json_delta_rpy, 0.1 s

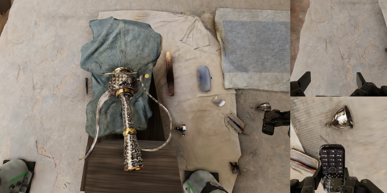R 319 -771 95, -24 6 -97, -27 -96 1, 46. L 345 528 381, 46 -1 -89, 0 -100 1, 88. Camera 297 -196 685, 20 3 -98, 5 -100 -2

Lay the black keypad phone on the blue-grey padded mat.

{"right": {"position": {"x": 13.9, "y": 3.9, "z": -0.2}, "rotation": {"roll": 0.0, "pitch": 0.0, "yaw": 0.8}, "grip": 0.07}}
